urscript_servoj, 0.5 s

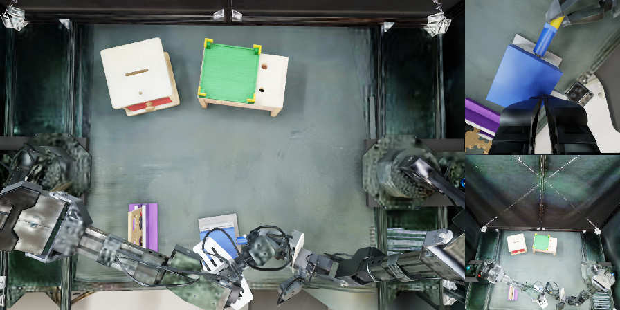R joints 50 20 41 -97 62 94, -162 -87 62, 31 87 -37, -62 -11 -78, 13. L joints -23 31 -26 -1 84 -61, -206 13 141, -1 -2 -100, -81 -59 3, 0. Camera -2 2 884, 6 -2 -100, 0 -100 2
servoj([0.8692, 0.3538, 0.7223, -1.6978, 1.0875, 1.6444]) # right
rq_move(201) # right
servoj([-0.4081, 0.5326, -0.4566, -0.0101, 1.4652, -1.0596]) # left
rq_move(255) # left

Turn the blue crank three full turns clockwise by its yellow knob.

servoj([0.8860, 0.3574, 0.7154, -1.6918, 1.0919, 1.6399]) # right
rq_move(255) # right
servoj([-0.4073, 0.5317, -0.4486, -0.0102, 1.4625, -1.0583]) # left
